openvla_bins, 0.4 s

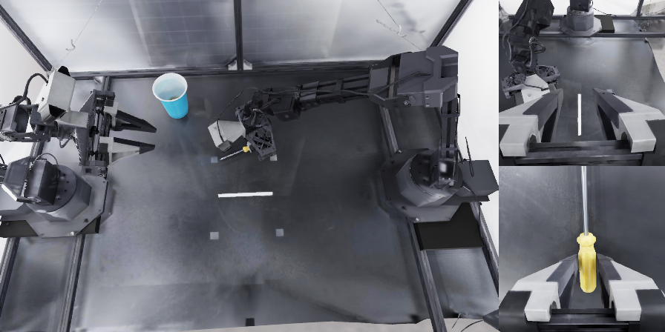R 9 -59 918, -6 39 92, -43 -84 33, 17. L -183 -52 595, 94 9 34, 6 91 -41, 30. Camera 847, 0 -41 -91

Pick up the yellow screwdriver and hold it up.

107 133 68 124 98 176 0 128 128 128 128 128 128 132
